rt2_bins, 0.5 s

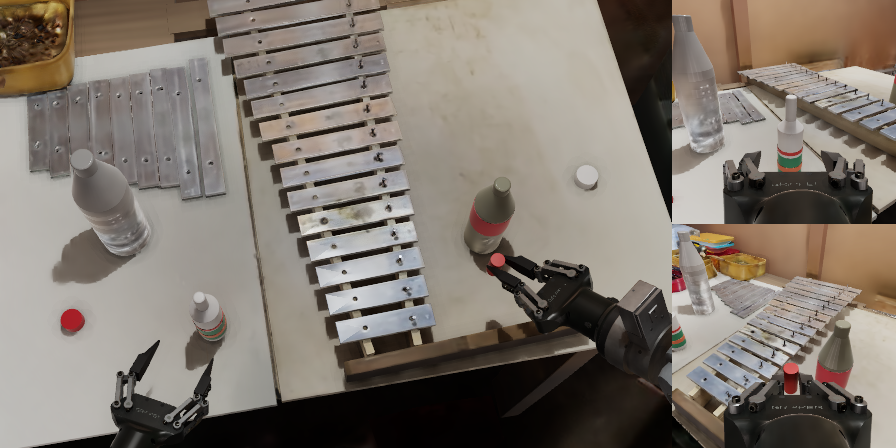R 462 -206 162, 69 49 -53, 58 -81 0, 17. L 426 202 101, 82 -43 -37, -46 -89 0, 73. Camera 154 48 1153, 37 -6 -93, -16 -99 0

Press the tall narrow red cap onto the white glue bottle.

0 115 167 143 131 126 129 255 128 128 128 128 128 128 75
